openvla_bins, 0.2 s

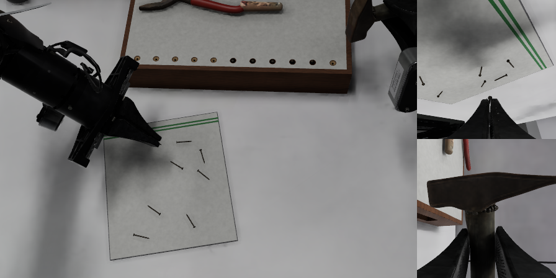R 231 -157 709, -55 -62 56, -5 -64 -76, 21. L -77 -2 732, 73 46 51, 41 -88 21, 0. Camera 707, -9 -45 -89

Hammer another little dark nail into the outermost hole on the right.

128 127 128 127 128 127 0 135 124 124 152 136 143 0
